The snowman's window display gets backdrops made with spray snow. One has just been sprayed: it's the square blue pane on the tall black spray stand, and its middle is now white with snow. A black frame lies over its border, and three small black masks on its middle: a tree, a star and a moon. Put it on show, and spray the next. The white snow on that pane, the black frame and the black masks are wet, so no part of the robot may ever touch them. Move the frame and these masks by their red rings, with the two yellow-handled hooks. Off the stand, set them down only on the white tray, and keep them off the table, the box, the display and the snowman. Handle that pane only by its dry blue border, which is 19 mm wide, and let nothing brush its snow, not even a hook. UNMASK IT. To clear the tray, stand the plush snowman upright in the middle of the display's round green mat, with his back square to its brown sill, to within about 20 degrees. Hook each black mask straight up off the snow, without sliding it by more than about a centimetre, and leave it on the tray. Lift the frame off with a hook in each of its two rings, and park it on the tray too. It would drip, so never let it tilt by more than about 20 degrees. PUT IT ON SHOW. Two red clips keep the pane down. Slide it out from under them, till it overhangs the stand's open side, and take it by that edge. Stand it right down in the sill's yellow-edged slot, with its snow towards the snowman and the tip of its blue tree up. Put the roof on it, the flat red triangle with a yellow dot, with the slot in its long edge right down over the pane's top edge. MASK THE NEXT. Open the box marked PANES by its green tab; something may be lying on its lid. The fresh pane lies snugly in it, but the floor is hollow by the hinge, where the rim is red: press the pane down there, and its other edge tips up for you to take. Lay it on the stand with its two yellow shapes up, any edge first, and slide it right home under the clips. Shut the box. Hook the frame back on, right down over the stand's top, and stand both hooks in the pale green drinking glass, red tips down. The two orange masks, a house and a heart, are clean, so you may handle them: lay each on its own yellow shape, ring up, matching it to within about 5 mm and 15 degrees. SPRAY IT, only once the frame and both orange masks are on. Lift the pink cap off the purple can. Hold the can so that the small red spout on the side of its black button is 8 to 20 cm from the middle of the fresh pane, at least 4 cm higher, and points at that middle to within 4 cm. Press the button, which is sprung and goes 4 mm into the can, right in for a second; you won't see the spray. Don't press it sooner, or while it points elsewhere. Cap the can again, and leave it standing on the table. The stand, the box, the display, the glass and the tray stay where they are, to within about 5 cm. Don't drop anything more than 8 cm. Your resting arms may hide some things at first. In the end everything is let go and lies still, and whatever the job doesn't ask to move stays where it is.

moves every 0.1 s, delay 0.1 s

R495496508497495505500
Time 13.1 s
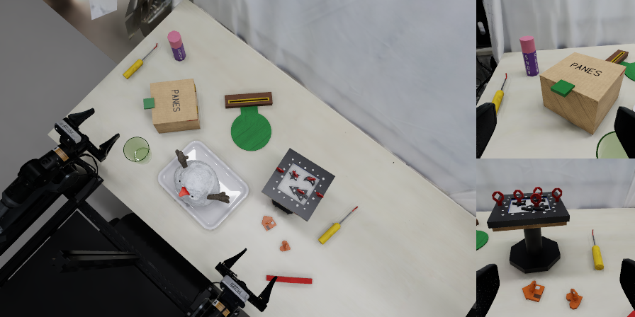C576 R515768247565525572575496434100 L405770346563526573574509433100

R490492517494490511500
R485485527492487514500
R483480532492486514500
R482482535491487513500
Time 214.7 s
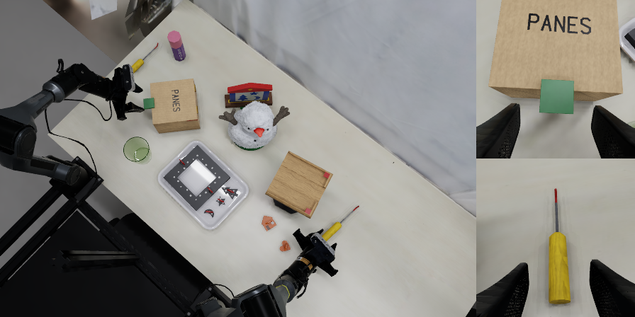C576 R569802266561557555567500426050 L426786370555583508516499401060

L497491501
L500490501
L501490501
L501490501
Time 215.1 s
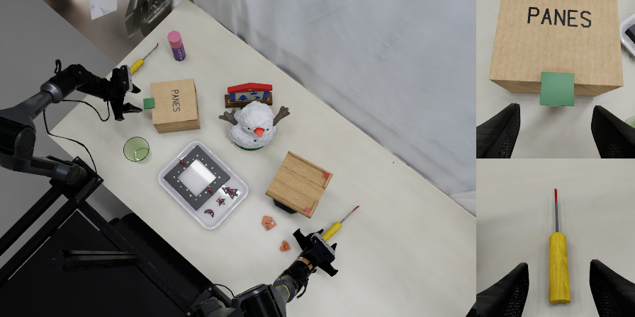C576 R569802266561557555567500426050 L425786369555583508515499401060

L501490501
L501492501
L501494502
L501496502
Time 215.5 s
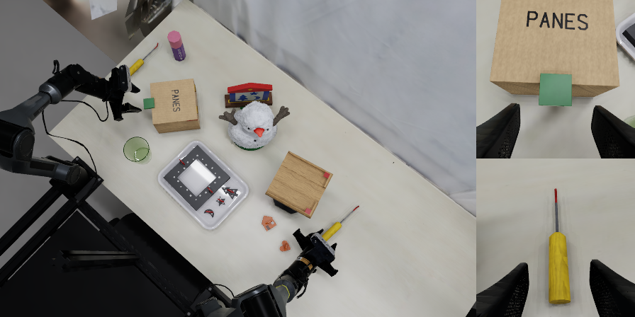C576 R569802266561557555567500426050 L425784369556582508514500401060

L501497502
L501498502
L501498502
L501499502
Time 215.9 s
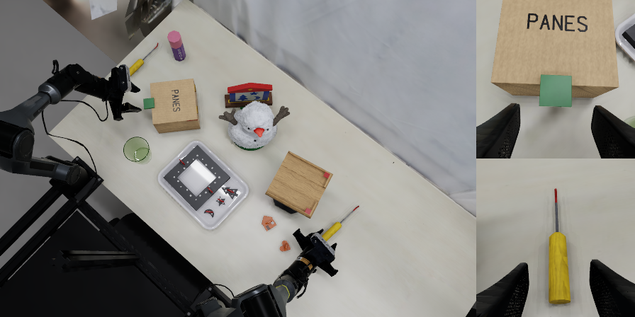C576 R569802266561557555567500426050 L425784369556582509514501401060

hold
hold
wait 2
L505508500
L509516500
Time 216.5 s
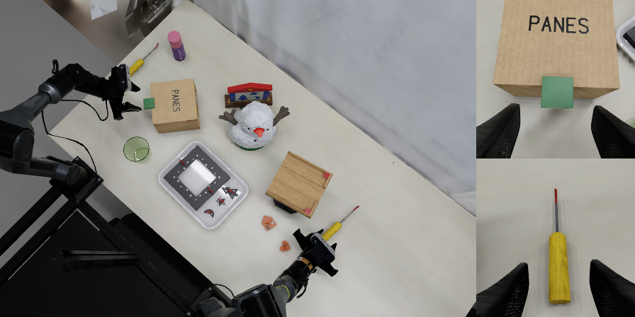C576 R569802266561557555567500426050 L425783370557582509514501401060

L511522500
L511526499
L510525498
L509523497
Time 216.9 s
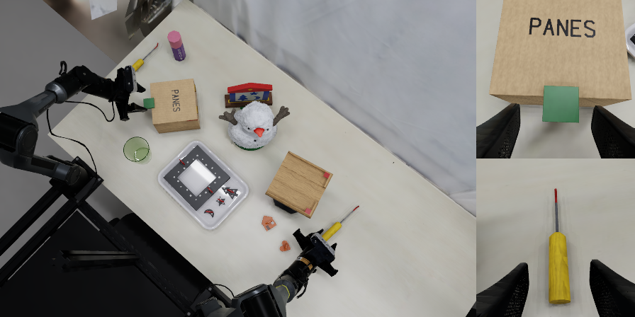C576 R569802266561557555567500426050 L429788371557581510515502401060

L505517497499500502495
L502512497499500502495
L500509496499500502490
L499507496498500502490
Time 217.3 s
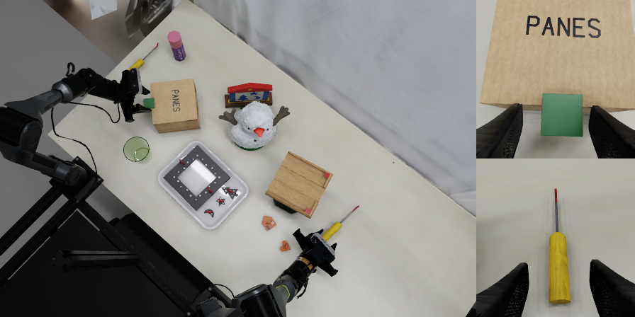C576 R569802266561557555567500426050 L431791371557581511515502401052

L499507496498500502490
L498507496498500502490
L498506496499500501490
L498504498499500501490
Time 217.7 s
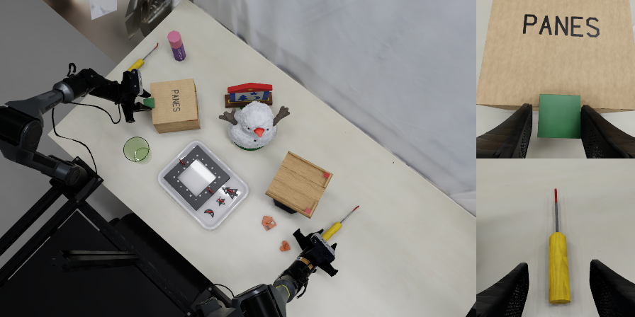C576 R569802266561557555567500426050 L431792370557582509515501401036

L498503500500500501490
L499501501500500501490
L499501501500500501495
L499501500500500500495
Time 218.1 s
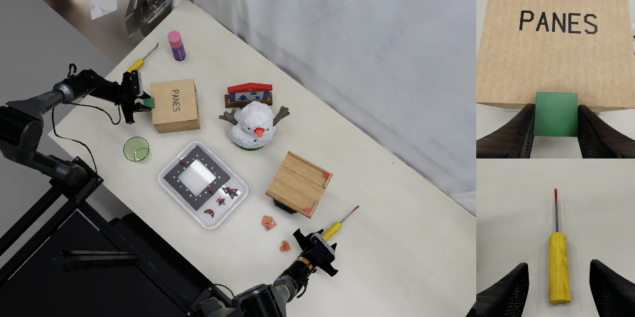C576 R569802266561557555567500426050 L431793370556582509515501401034

L499494501500500500495
L499487501500500499505
L502477501
L505469500501500497500
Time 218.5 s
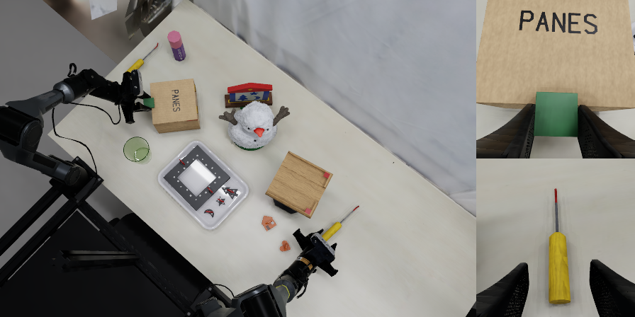C576 R569802266561557555567500426050 L431792370555583509514501401034

L509458500501500496500
L514450500501500494500
L523442501501500493500
L531436503502500492500
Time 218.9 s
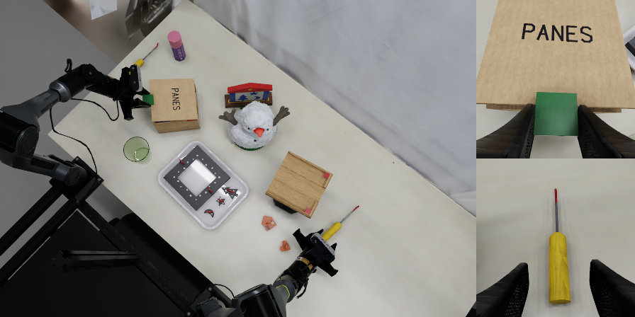C576 R569802266561557555567500426050 L433784370556583508514500401034

L544433504502500490500
L554432505503500489500
L558442504502500489500
L557455504502500490500
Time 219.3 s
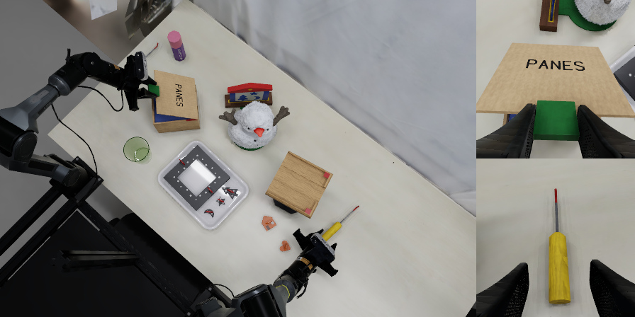C576 R569802266561557555567500426050 L443767372559580509513501401034

L551466504500499492500
L535479503500499494500
L536484503499499495500
L540486503500499495500
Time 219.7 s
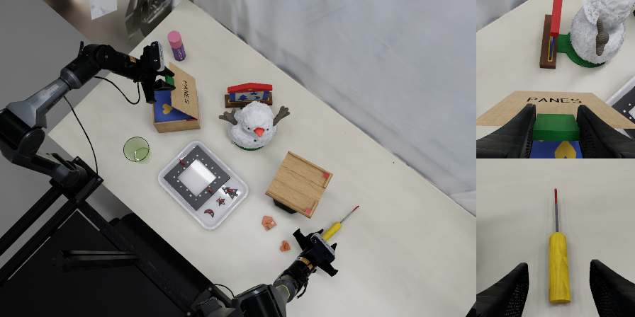C576 R569802266561557555567500426050 L458757373564576509513501401034

L542487504500499495500
L542492504501499496500
L539495504500499496500
L534497503500499497500
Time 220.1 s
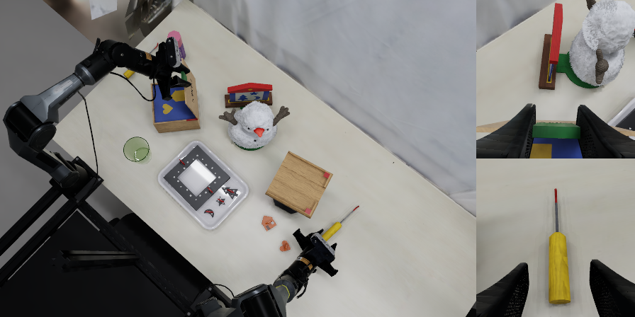C576 R569802266561557555567500426050 L470755375566574510513501401034

L528499503
L524501502500499497500
L520501502
L517501502
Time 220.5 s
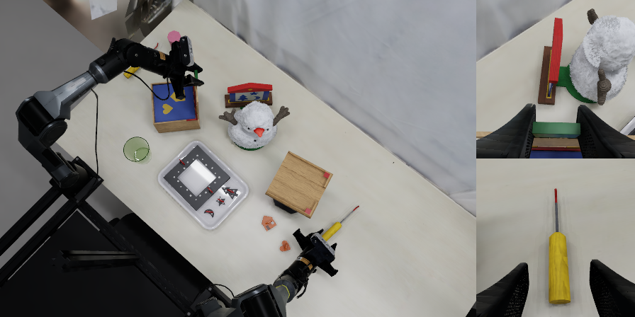C576 R569802266561557555567500426050 L478755376567573510514501401034

L515501502
L513501501
L512501501
L512502501
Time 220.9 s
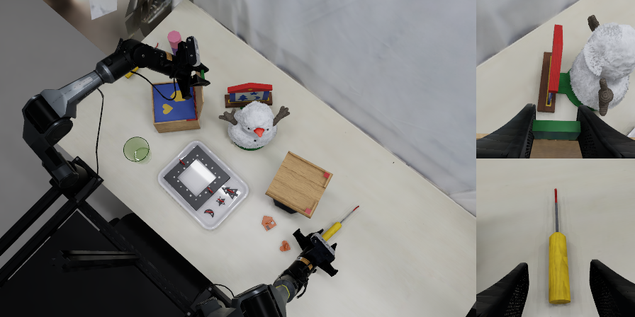C576 R569802266561557555567500426050 L481756376568573510514501401034

L511501501
L508500501
L505500501
L503499500
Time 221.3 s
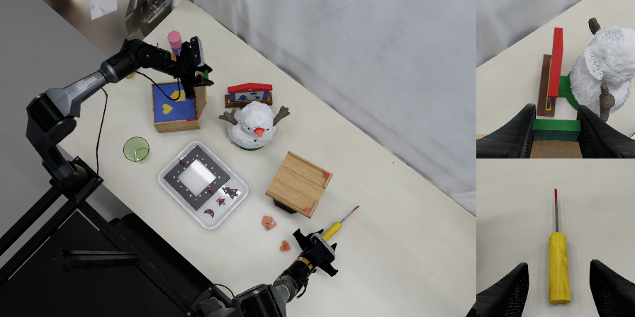C576 R569802266561557555567500426050 L483757376568573510514501401034

L503499500
L503499500
L503499500
L502499500
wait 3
L501499500500500499522
L500499500500500499522
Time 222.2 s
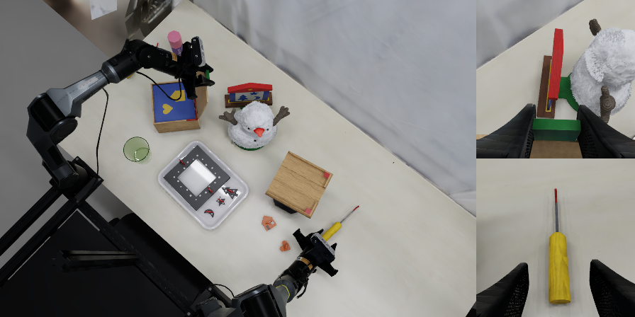C576 R569802266561557555567500426050 L484757377568572510515500401043

L500498500500501499512
L499496498
L499497498
L498497499
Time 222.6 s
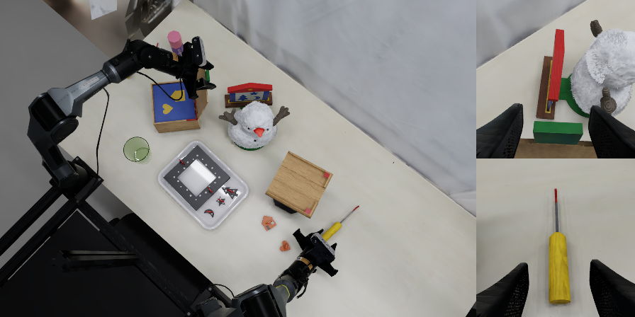C576 R569802266561557555567500426050 L485757377568572510515500401055

L488488499
L477478498
L470490497500500502500
L469506497500500504500
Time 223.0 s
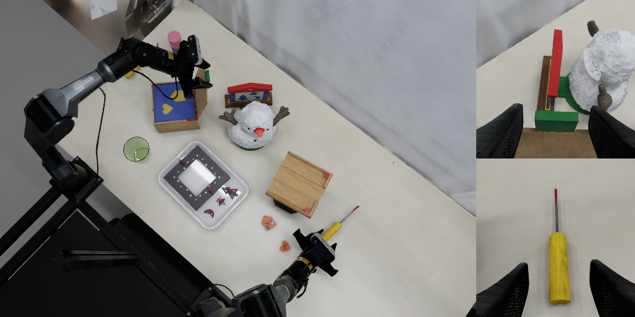C576 R569802266561557555567500426050 L481754376569572510514500401055

L473526497499501505500
L477536497499501505500
L479538499499501504500
L486524501
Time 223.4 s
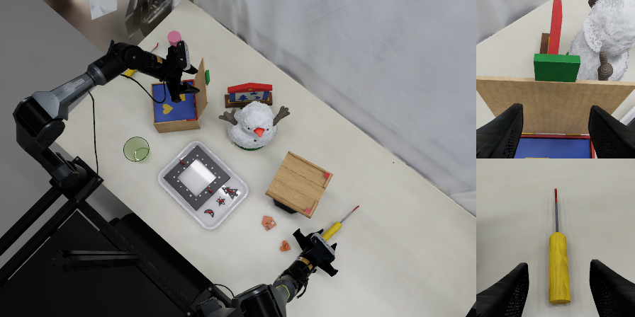C576 R569802266561557555567500426050 L472762374564576508513499401055

L486523501501500502460
L485526501502499503460
L482534500501499504460
L486525501501499503480
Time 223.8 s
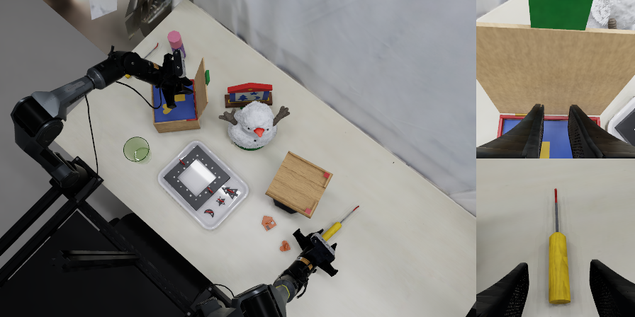C576 R569802266561557555567500426050 L466772374561579507513499401012

L487525501501499502500
L486530502501499503500
L485534501501499504500
L491537501
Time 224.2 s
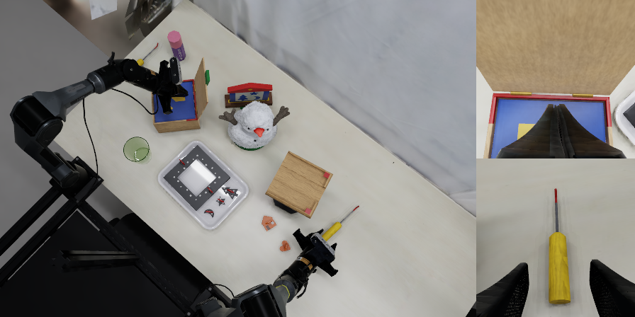C576 R569802266561557555567500426050 L462781373559581508513500401000

L498538501
L502531502
L504524502
L506518501
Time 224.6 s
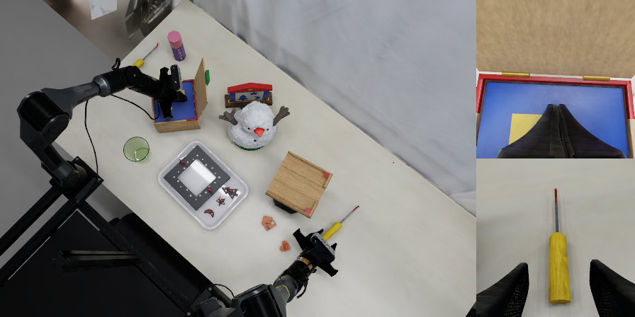C576 R569802266561557555567500426050 L460792374557582509514501401000

L507517500
L509515499
L510513499
L512509499
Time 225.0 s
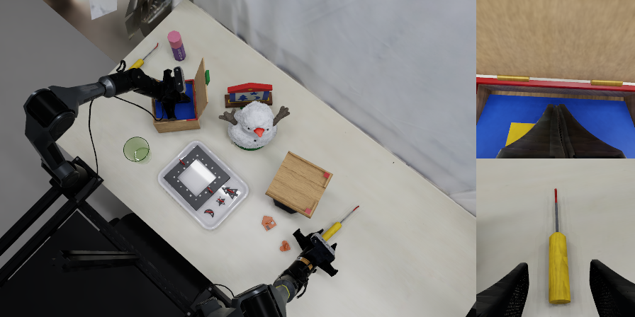C576 R569802266561557555567500426050 L463796374558581510515501401000

L513508500
L510506500
L505504501
L502498501
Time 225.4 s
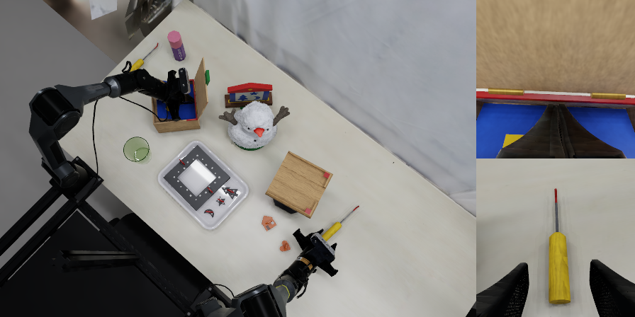C576 R569802266561557555567500426050 L465797374557581509514501401000

L500493501
L497486501
L495479500
L492469499
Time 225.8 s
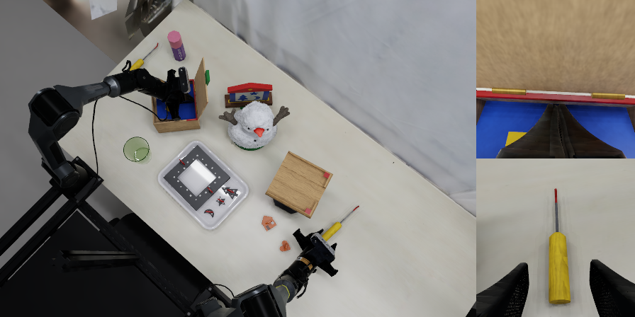C576 R569802266561557555567500426050 L465795374557582509515501401000

L490462499
L492472500
L496484500
L498494500
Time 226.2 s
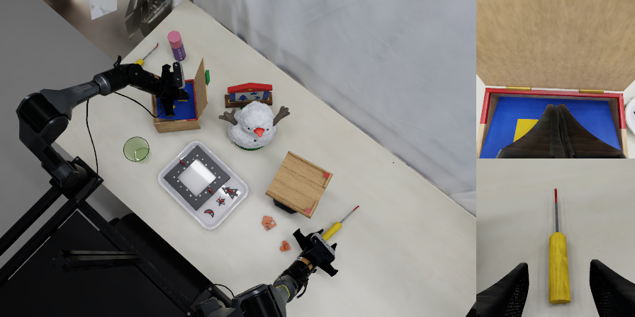C576 R569802266561557555567500426050 L462787373557582509514501401000

L499496501
L500496502
L500496502
L500496502
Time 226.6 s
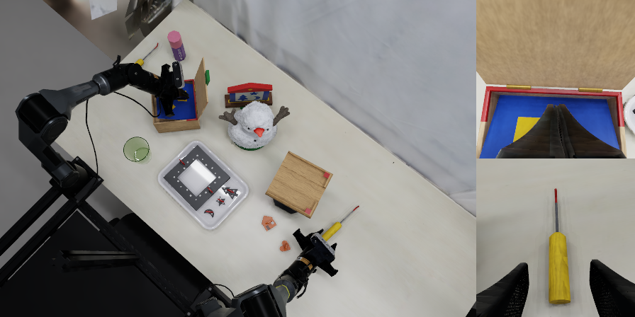C576 R569802266561557555567500426050 L462786374557582509514501401000

L500497501
hold
hold
hold
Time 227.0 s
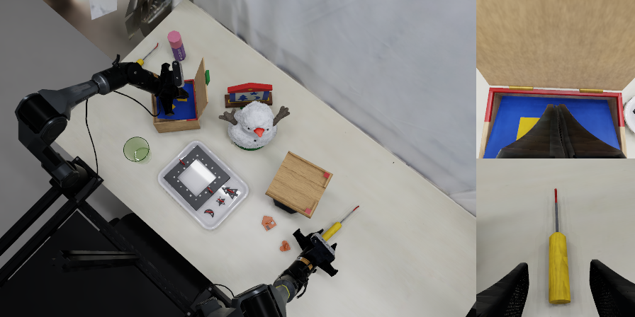C576 R569802266561557555567500426050 L462786374557582509514501401000

hold
L496491499505501502535
L492482497509503505535
L487482498515505508524
L486487497518507509500
L486492498521507509500
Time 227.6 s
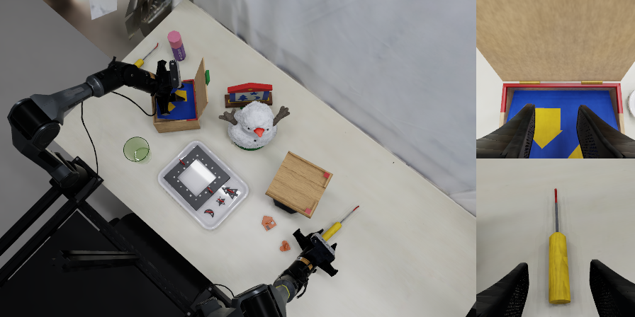C576 R569802266561557555567500426050 L459780374553583516510513401035

L486496500522507508500
L488497500523507505500
L491497500524507502500
L495498499524508498500
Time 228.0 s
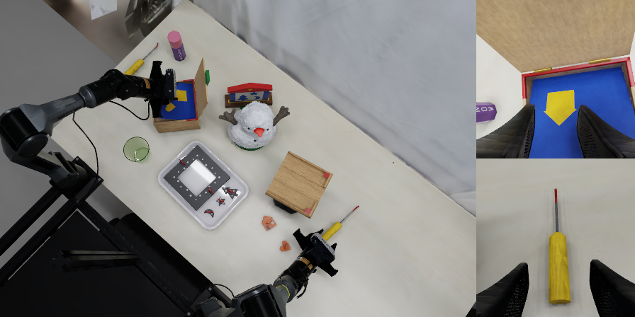C576 R569802266561557555567500426050 L454777374548581533500537407035

L498499498523509495500
L499500498522510493500
L500501498521511491500
L498499499522513491500
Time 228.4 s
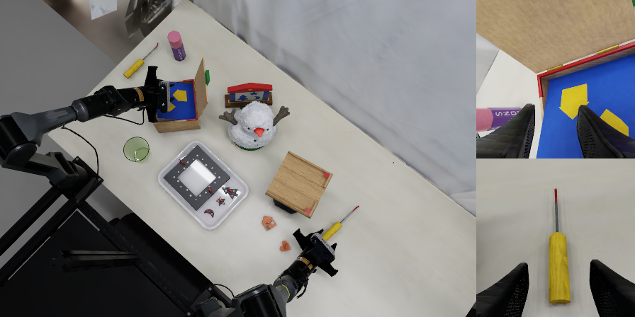C576 R569802266561557555567500426050 L452777373555569547494559419035

L497498499522515491500
L495496497520517493500
L494495496519517494500
L492495495518518497500
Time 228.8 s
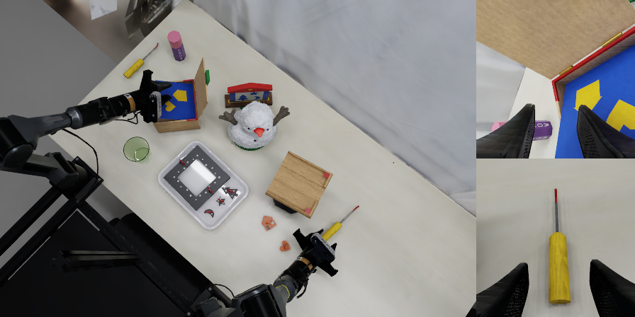C576 R569802266561557555567500426050 L449777374569551552487579440035

L491495493518519499500
L489497490518520502500
L488499487517521504500
L485500486515521506500
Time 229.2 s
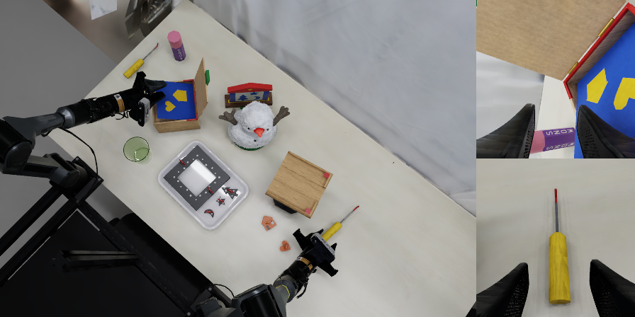C576 R569802266561557555567500426050 L445775373578542547476589460035

L483501484514522508500
L481501483512520508500
L482502483509518508500
L485503484506515507500
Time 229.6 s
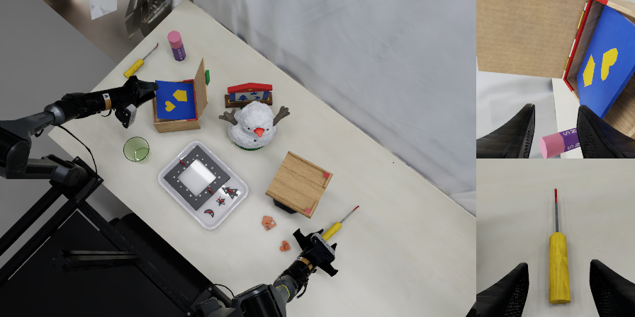C576 R569802266561557555567500426050 L438774371583542537461591482035

L491503487503510504500
L498506491501507502500
L502507494501505500500
L503510495501505500500
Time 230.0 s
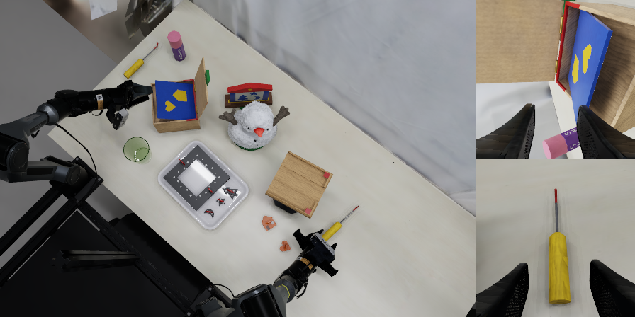C576 R569802266561557555567500426050 L435775369583545532456589490035

L503512496500504500500
L503513496499503500500
L503513496499503500500
L502512495499503500500
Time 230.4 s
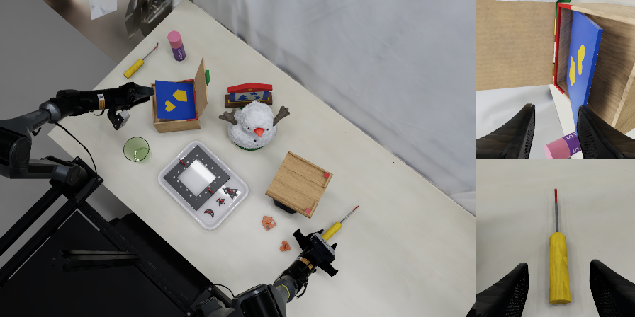C576 R569802266561557555567500426050 L435777370584545531454589495035

L502509494498502500500
L502507493497502499500
L501506494496501499500
L501506494496501499500
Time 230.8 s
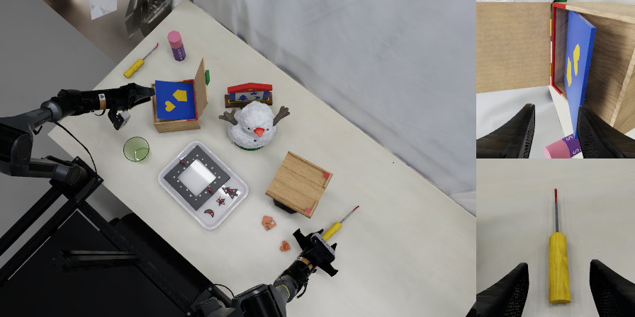C576 R569802266561557555567500426050 L436778370584546530453588496035

L501506494497501499500
L501505494497501499500
L501503496
hold
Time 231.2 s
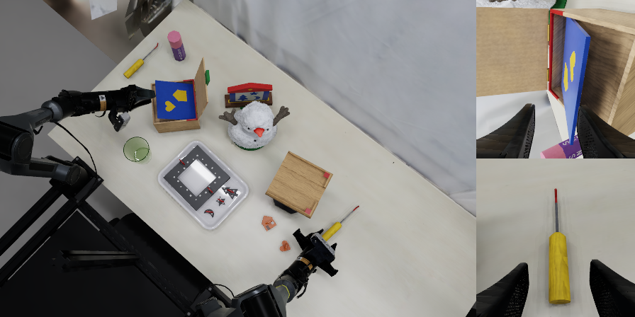C576 R569802266561557555567500426050 L436780368584546528454589494035

hold
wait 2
L500510501500501498500
L501517502500501497500
L501517502501501497500
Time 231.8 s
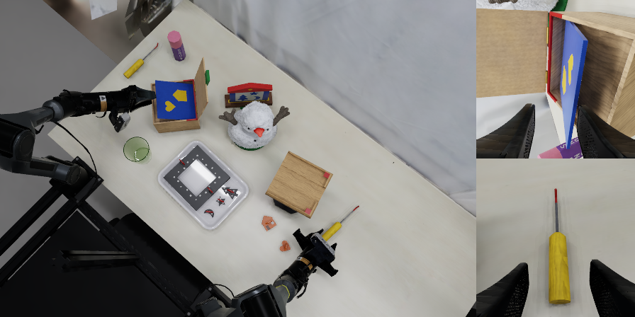C576 R569802266561557555567500426050 L436782368585545527455589493035

L505512502502501497500
L507508503
L508506503
L507504501
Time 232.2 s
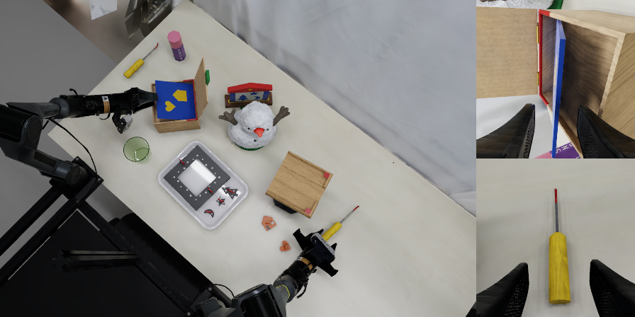C576 R569802266561557555567500426050 L437786369586543527457590493035

L508502500
L509501501
L510502502
L510502503
